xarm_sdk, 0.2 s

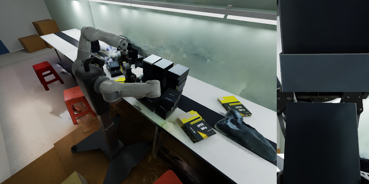R 381 45 273, 42 88 24, 90 -43 0, 53. L 413 113 298, -8 -17 -98, -90 43 -1, 58. Camera -295 -755 974, 52 52 -67, 69 -72 -1
right.set_servo_cartesian([381.1, 44.6, 272.7, -0.1, -76.3, -115.5])
right.set_gripper_position(571)
left.set_servo_cartesian([412.8, 112.7, 297.9, -179.7, -10.9, -115.8])
left.set_gripper_position(623)

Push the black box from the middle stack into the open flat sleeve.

right.set_servo_cartesian([383.3, 48.4, 271.8, 1.1, -76.5, -116.6])
right.set_gripper_position(134)
left.set_servo_cartesian([412.5, 112.7, 297.7, -179.7, -10.9, -115.8])
left.set_gripper_position(504)
